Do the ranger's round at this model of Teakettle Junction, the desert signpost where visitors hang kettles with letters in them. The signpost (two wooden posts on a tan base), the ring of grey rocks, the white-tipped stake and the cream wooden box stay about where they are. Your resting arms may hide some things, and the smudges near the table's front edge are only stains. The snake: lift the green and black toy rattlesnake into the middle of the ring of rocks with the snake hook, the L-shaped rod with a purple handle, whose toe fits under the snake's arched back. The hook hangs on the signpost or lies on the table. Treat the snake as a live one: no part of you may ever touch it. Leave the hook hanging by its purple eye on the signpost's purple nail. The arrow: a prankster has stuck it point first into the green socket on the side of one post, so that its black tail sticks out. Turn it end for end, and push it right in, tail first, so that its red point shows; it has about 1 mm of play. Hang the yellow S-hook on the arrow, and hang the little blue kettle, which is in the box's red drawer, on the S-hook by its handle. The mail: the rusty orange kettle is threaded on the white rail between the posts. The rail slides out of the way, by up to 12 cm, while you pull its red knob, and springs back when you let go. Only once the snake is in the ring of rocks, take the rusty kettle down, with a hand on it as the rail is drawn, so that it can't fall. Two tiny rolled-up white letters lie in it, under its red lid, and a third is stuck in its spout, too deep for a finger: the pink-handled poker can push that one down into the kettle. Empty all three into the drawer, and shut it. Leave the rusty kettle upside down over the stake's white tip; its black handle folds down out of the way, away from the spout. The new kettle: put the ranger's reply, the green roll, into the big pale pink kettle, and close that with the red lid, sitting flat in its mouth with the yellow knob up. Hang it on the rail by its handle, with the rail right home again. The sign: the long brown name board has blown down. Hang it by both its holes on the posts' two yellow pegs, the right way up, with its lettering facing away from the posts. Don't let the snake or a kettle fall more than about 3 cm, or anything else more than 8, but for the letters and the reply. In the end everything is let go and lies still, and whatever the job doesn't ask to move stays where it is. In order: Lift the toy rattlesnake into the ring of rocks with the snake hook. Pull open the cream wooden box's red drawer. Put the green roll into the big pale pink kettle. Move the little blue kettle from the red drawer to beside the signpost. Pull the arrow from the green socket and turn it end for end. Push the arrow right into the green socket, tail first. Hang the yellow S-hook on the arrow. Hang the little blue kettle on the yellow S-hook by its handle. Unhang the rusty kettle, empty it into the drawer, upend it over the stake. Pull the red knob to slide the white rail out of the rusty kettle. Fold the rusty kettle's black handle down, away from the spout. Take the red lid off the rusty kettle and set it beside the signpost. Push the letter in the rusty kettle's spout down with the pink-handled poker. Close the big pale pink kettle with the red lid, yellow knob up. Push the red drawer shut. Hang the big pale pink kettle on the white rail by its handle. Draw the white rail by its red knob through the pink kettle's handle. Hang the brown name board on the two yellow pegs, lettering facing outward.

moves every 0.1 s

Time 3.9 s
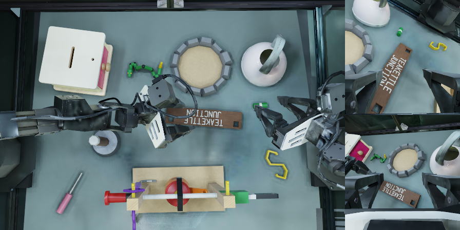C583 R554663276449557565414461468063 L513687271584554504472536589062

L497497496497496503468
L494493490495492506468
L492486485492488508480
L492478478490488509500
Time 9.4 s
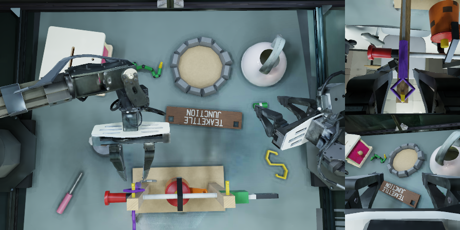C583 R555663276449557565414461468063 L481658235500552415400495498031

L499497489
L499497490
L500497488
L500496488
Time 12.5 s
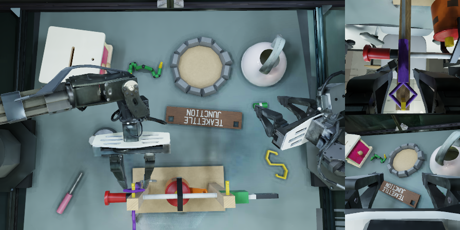C583 R555663276450557565414461468063 L481659230500552414400497498031

L500495498
L500498499
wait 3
L500498499
hold
L500499499500500500470
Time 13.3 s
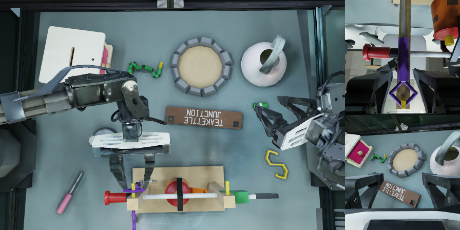C583 R555663276450557565414461468063 L481659230500552414400497498024

L500499500500500500470
L500499500500500500483
L500499499500500500486
L500499500500500500486
L500499500500500500486
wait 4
L500492502
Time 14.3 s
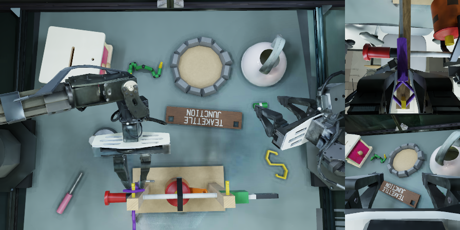C583 R555663276450557565414461468063 L481659230500552414400497498015

L500485505
L500485514
L502488521
L502492527
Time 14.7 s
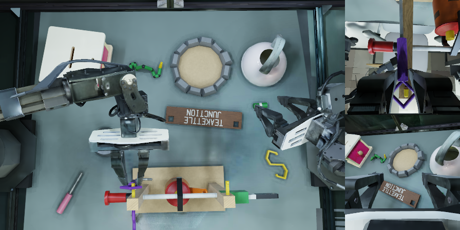C583 R555663276450557565414461468063 L480655233499551414400496499015

L503495529
L503497527500493499490
L503500526501488499490
L503501528501482500490
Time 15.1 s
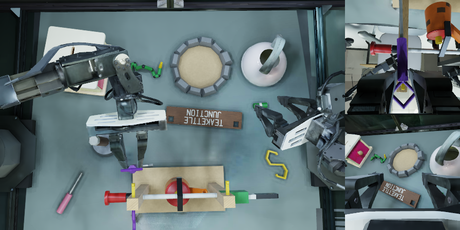C583 R555663276450557565414461468063 L481654241507552415400497491015

L502499529501479500490
L502499531501477500490
L502501531500477500490
L501501531500476500490
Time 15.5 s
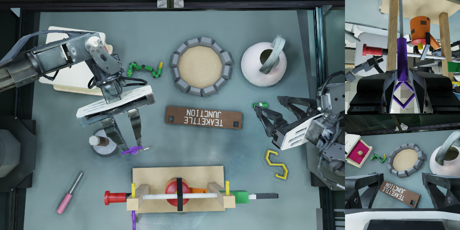C583 R555663276450557565414461468063 L482654250526552419405498469015

L501501531500476500490
L500502531500476500490
L500503532500476501490
L500502533500476501490
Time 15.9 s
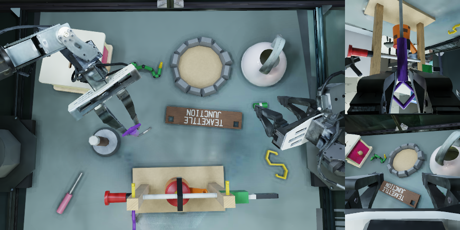C583 R555663276450557565414461468063 L482654261549553431419499441015

L501502533500477500490
L500503533500477500490
L500504533499476500490
L499503533499476500490
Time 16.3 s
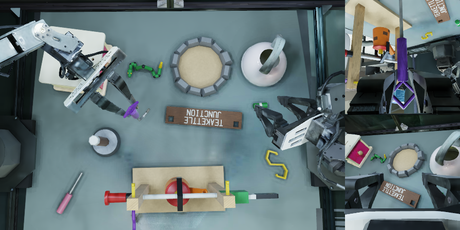C583 R555663276450557565414461468063 L482654271567552447437500422015

L499504534499476500490
L499504534500477500490
L499504533499477500490
L498505533499476500490
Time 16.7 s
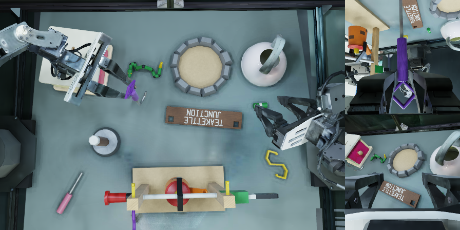C583 R555663276450557565414461468063 L482654282579551466460501408015

L498506532499476500490
L498505522499484501490
L498507518499485501490
L499509518499483501490
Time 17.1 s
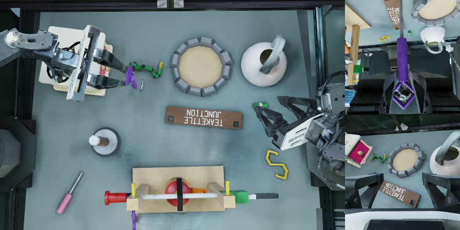C583 R555663276450557565414461468063 L482655289585551484480501402015

L499513516499486501490
L500515509499493501490
L500515506498498501490
L501515505
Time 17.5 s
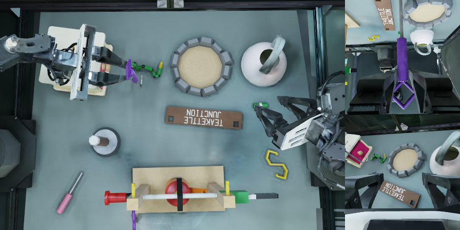C583 R555663276450557565414461468063 L482657292586550491489501401015

L501517505
L500517505
L499517506
L499515506
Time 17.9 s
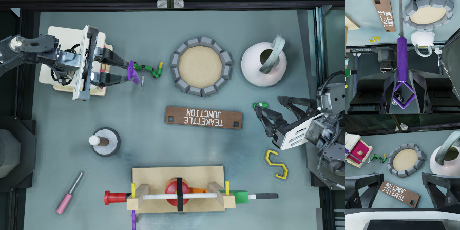C583 R555663276450557565414461468063 L482659292586550490488501401015

L499512505
L499510505
L499509505
L499509504
L499509504
L499509504
L499509504
L499509504
L499509504
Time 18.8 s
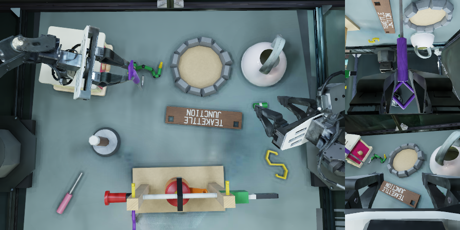C583 R555663276450557565414461468063 L482661292586550490488500401015

L499507503
L499504502
L500502501
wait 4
L500506502501499500490
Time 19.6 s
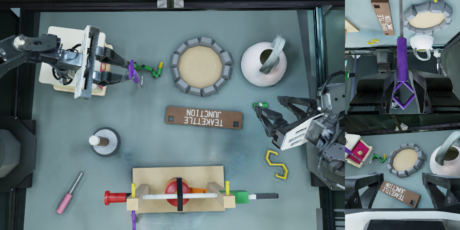C583 R555663276450557565414461468063 L482662293585551490489500401015

L500511504
L500513504501498500490
L500509502
L500507502
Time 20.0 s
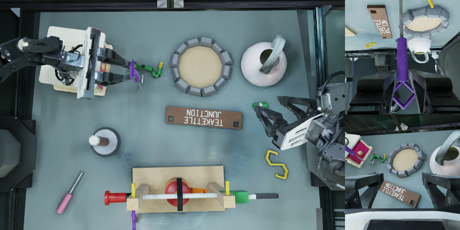C583 R555663276450557565414461468063 L482666294585551492490501401015

L501507501501500500490
L500508502
L500507502501499500490
L500507502
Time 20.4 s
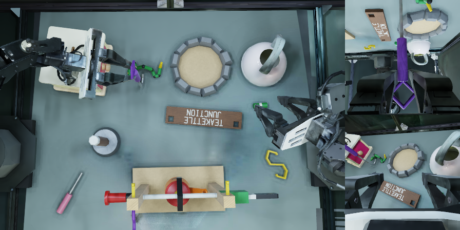C583 R555663276450557565414461468063 L482669295585552493490503400015

L500504501
L500503499
hold
hold
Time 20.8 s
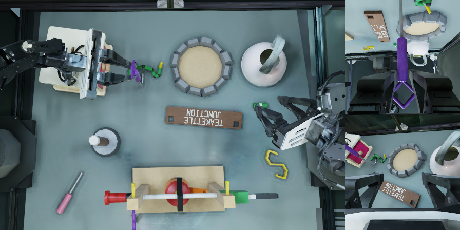C583 R555663276450557565414461468063 L482670295585552494491503400015

hold
L501500507
L502499514
L503497522
L504496525
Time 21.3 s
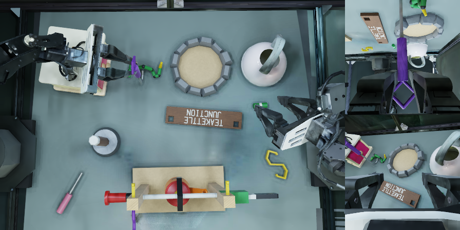C583 R555663276450557565414461468063 L482671299585552493491502400015

L504487519
L503478512
L503470506
L503462504
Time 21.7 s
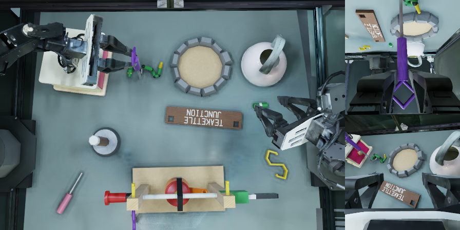C583 R555663276450557565414461468063 L482667302584553493491500400015

L503457503503500498490
L502454503503500498490
L502466502503501498490
L502478501503501498490
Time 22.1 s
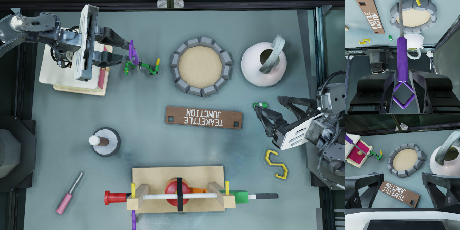C583 R555663276450557565414461468063 L482658303584553493491501400015

L502486502
L502487502
L503487503
L502487502
L502487502
L502487503
L502487502
L502487502
L502487502
L502487502
L503488502
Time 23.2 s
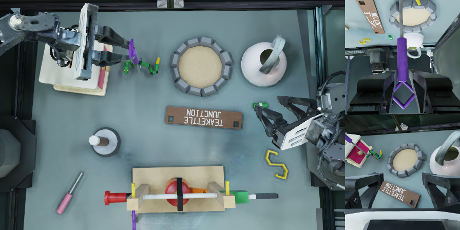C583 R555663276450557565414461468063 L483657303584553493491502400015

L502489502
L502491501
L502493501
L501491502
L501493501
L502491501
L502492501
L501492501
L501492501
L501492501
L502491502
L501492502
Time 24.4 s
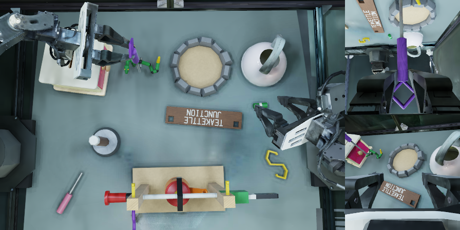C583 R555663276450557565414461468063 L483656303585553494491502400015

L501494501
L501494501
L501494501
L501494501
L501496501
L501494501
L501496501
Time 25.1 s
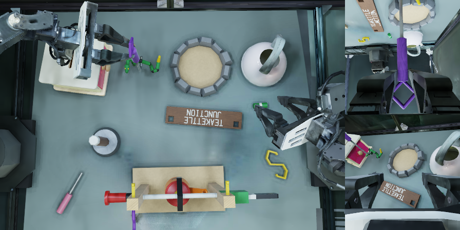C583 R555663276450557565414461468063 L483655303585552494491503400015

L501497500
L501497500
L501497500
L501497500
L501497500
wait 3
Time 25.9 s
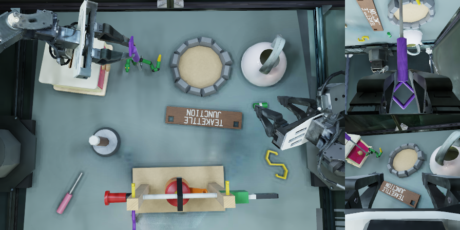C583 R555663276450557565414461468063 L483655303585552494491503400015

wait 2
L513495501
L527489502499499500490
L524492500
L529497500500499500490
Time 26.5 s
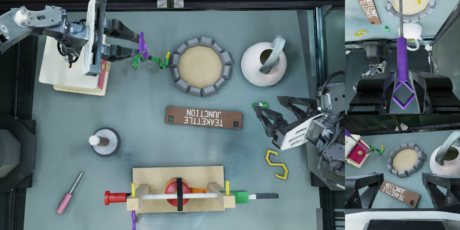C583 R555663276450557565414461468063 L489650304586551495492503400015

L535499502
L534500502500499501490
L536502500500499501490
L539503502
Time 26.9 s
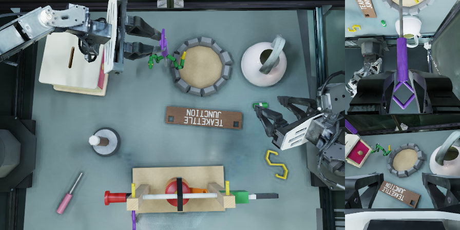C583 R555663276450557565414461468063 L501649305586551497495502400015

L535504502501498501490
L536505501
L538505503501498500490
L535505502
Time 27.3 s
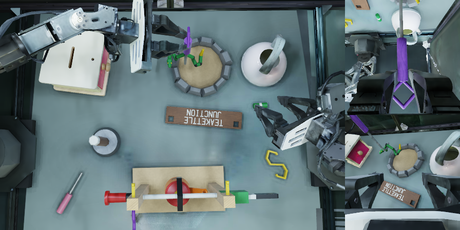C583 R555663276450557565414461468063 L514650305586551499497502400015

L534512501501498500490
L534518502501496501490
L524524501
L512527499
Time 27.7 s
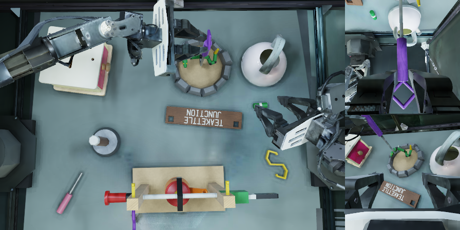C583 R555663276450557565414461468063 L523655306586551502500503400015

L504520500
L499522500
L498524499
L498523499
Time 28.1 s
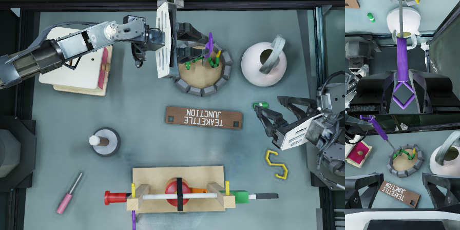C583 R555663276450557565414461468063 L524660306586550502501504400015

L497522500
L497519500
L497519499
L497516498
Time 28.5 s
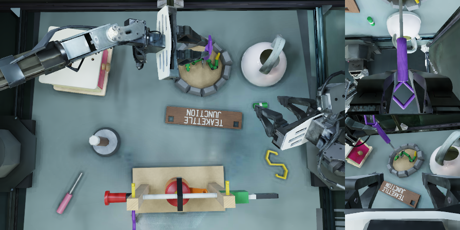C583 R555663276450557565414461468063 L525663306586550502501504400015

L497515499
L497515499
L497519498
L497517498
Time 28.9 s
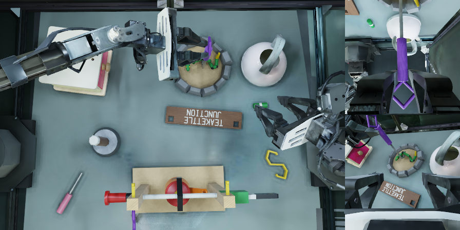C583 R555663276450557565414461468063 L525665306586550503501504400015

L496515499
L497512499
L496511499
L497510498
L497509498
L497509498
L496510499
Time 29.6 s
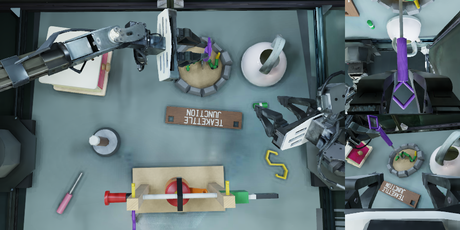C583 R555663276450557565414461468063 L524666306586550503501503400015

L497510499
L497508498
L498507498
L498506498
L498506499
L498506499
L498506499
L498506498
L498506499
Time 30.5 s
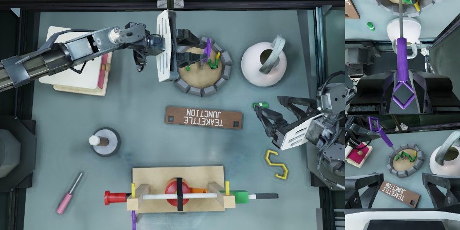C583 R555663276450557565414461468063 L524668306586551503501503400015

L499504498
L499503499
L499503498
L499503499
L499502500
L499502499
L499502500
L499502499
L499502499
L499502500
L499502500
L499502499
L499502500
hold
L499502499
L499502492
L499502485
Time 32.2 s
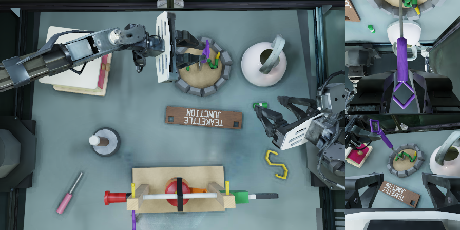C583 R555663276450557565414461468063 L524669306585552503501503400015

L500499479
L500494477
L500494482
L500494484
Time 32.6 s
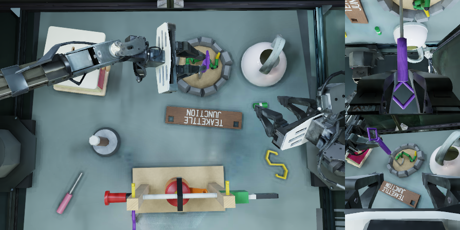C583 R555663276450557565414461468063 L524670300585553503501503400015

L500493487
L500493486
L500493488
L500492489
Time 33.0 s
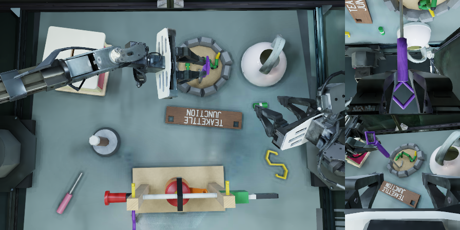C583 R555663276450557565414461468063 L523670297585553503501503400015

L500492490
L500491489
L500490490
L499491493
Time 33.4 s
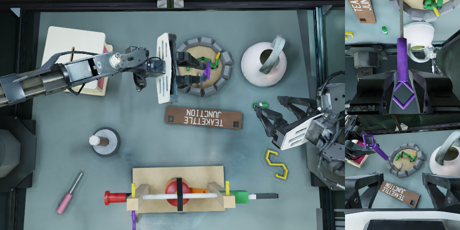C583 R555663276450557565414461468063 L524670294585553502501503400015

L499491496
L499492497
L500492497
L500491498
L500491498
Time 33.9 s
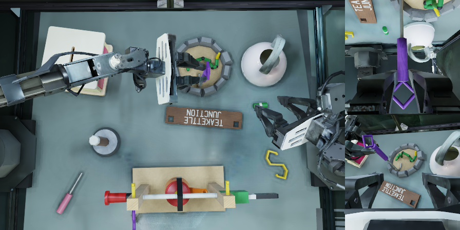C583 R555663276450557565414461468063 L523670294585553502501503400015

L500491498
L500491498
L500491498
L500493498
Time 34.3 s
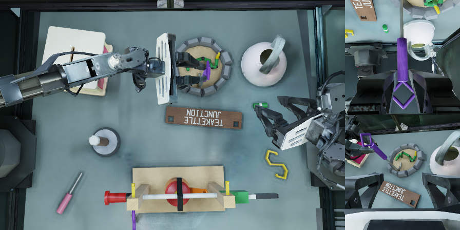C583 R555663276450557565414461468063 L523669293585552502501503400015

L500496499
hold
hold
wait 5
L500494500
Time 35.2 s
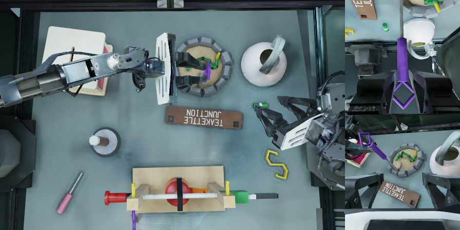C583 R555663276450557565414461468063 L523668293585552502501503400015

L499486499
L500480499
L501474499
L502471499
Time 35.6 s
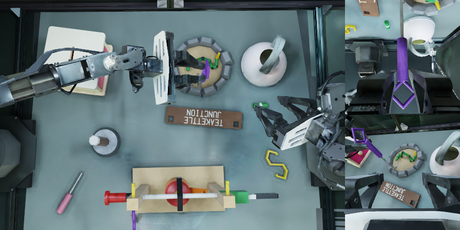C583 R555663276450557565414461468063 L522663293585553502502501400015

L503469500
L498476489
L493486478501501498490
L490498468501499497490
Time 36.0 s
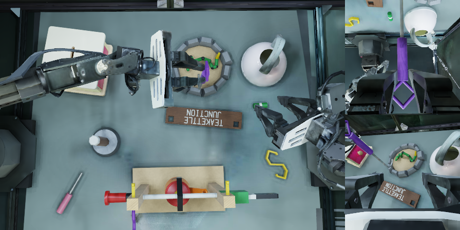C583 R555663276450557565414461468063 L521655288586551502501503400015

L489508462500498497490
L491511468500497497490
L494512473500495498490
L497512476500493499490
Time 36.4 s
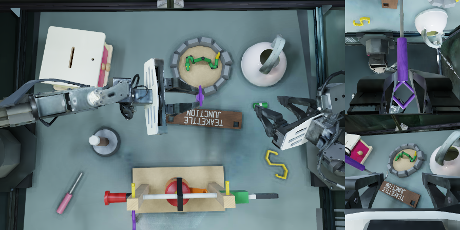C583 R555663276450557565414461468063 L518658276588548506505503400015

L500508478500492500490
L502505479500492500490
L504498482500493500490
L505495486501494499490
